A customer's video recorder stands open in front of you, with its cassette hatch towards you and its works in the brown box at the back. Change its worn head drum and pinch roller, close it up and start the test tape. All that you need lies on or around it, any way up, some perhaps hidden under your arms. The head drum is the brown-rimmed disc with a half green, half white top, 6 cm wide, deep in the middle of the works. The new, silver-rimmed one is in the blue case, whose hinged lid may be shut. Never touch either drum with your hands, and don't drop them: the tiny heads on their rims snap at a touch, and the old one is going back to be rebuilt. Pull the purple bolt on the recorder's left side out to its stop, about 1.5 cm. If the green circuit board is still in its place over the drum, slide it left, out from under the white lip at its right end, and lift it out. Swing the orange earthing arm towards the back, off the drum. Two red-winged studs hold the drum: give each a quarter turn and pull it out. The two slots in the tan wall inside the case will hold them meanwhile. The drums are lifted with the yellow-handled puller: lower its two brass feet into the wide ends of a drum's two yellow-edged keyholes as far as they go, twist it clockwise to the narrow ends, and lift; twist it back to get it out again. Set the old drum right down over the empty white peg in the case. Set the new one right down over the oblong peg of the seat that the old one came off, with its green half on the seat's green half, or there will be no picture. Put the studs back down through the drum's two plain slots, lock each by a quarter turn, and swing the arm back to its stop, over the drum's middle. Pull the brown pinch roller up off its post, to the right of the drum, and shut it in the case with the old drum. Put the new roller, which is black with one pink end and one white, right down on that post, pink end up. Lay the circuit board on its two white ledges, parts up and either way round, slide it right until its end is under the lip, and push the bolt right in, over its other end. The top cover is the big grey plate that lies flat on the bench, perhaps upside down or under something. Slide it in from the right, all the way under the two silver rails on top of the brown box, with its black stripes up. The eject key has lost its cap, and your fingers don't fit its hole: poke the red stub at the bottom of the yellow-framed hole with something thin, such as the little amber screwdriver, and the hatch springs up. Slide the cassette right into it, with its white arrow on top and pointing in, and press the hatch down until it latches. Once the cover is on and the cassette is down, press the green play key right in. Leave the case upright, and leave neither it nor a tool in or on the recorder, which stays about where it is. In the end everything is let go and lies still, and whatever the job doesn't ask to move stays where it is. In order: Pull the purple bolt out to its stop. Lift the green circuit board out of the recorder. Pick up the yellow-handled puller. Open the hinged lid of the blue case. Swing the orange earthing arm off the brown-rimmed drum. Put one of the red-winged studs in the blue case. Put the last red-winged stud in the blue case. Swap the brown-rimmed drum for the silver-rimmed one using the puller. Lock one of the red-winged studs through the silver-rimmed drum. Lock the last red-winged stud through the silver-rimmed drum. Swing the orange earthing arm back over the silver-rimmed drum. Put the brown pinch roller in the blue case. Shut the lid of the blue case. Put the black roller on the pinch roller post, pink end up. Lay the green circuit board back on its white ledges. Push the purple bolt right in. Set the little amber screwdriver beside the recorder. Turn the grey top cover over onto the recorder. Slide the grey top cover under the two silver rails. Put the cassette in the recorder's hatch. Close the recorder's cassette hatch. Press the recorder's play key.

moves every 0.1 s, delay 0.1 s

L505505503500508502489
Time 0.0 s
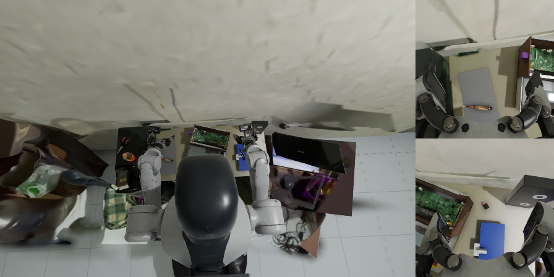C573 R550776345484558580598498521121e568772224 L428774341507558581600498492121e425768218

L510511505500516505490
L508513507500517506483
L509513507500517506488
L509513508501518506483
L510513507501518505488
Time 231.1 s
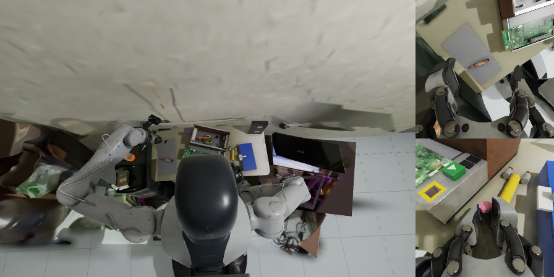C573 R533827306457526587590500544018e605745258 L425772333535591522586479453077e368694251

R499502501500500501519
R499501501499500501519
R499501501499500500515
hold
R501502501
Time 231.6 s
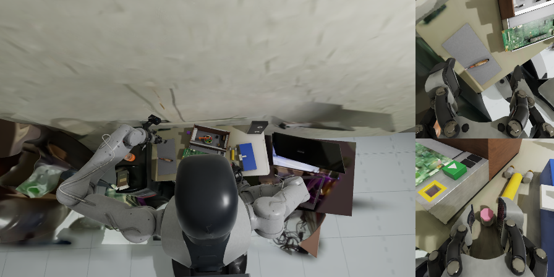C573 R533827306457526586590501545034e605745258 L425772333535591522586479453077e368694251

R501502501
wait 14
R504484495
R506467489
R505467492496495495500
R503477498492491490500
R503484504492490489500
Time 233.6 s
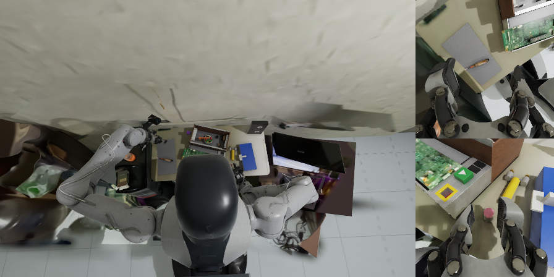C573 R534819302454534582587498549035e612737258 L425772333535591522586479453077e368694251

R502491505492490489500
R501494504491490489500e512472499
R500494504491490489500e511475496
R501494505492490489500
R500494505492490489500
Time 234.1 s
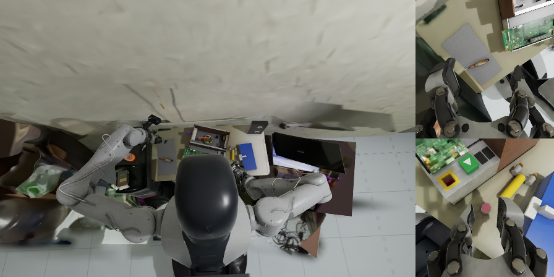C573 R535818301451560563574491566035e618722259 L425772333535591522586479453077e368694251

R500494505492490489500
R499494505492489490500
R499494505492489489500
R498495506492489489500
R496494505491488489500
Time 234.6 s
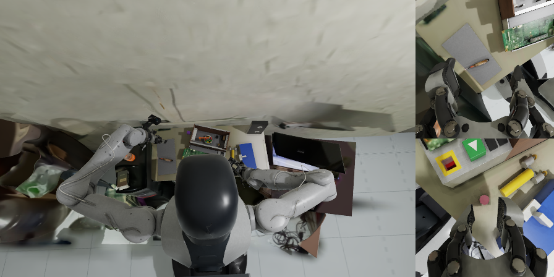C573 R536818301456580541558491581035e619713262 L425772333535591522586479453077e368694251

R497495505491489489500
R497495506492489489500
R497497505492488489500
R497497505492488489500e484496522
R497497505491489489500e482497523
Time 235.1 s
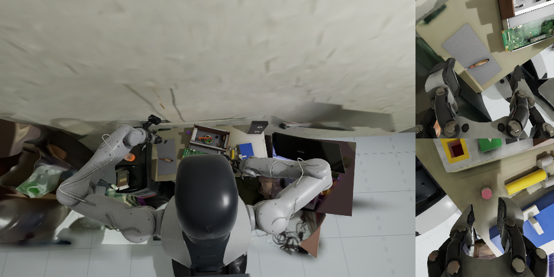C573 R536818301469594516539498592035e613708272 L425772333535591522586479453077e368694251

R496497504495493494500
R496498505500497499500
R498499502
R498499501
R498499500
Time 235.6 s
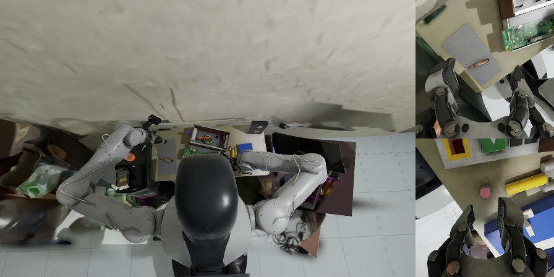C573 R536817302476597507532501595035e609708277 L425772333535591522586479453077e368694251

R498499500
R498499500
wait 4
R499510501
R498518501
R500521500
R500517499
R501514499
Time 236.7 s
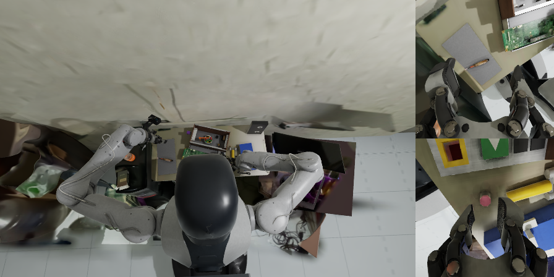C573 R534823303475597508532501595035e607710280 L425772333535591522586479453077e368694251

R501509499
R501508499
R501508500
R501508500
R501508500
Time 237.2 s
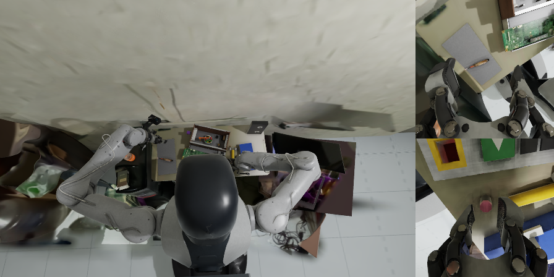C573 R534827303475597507532501595035e605712281 L425772333535591522586479453077e368694251

R501508500
R501508500
R501505500501500500465
R501503500501500500465e502504497
R502502499500501499478
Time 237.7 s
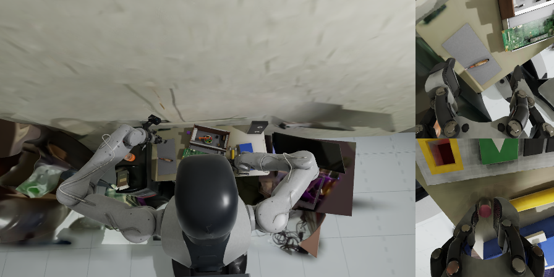C573 R534829303475596508531500595020e604714282 L425772333535591522586479453077e368694251

R502501498499501499482
R502501498499501499482
R502501498500501500482
R502501499
R502501499
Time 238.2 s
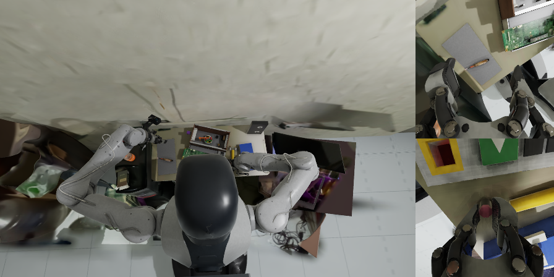C573 R534829303475596509532500595018e605714281 L425772333535591522586479453077e368694251

R501501499
R501501499
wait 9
R501485499
R501468499
R497451506501498501490
R495443511501497501490
R489444521502496501490
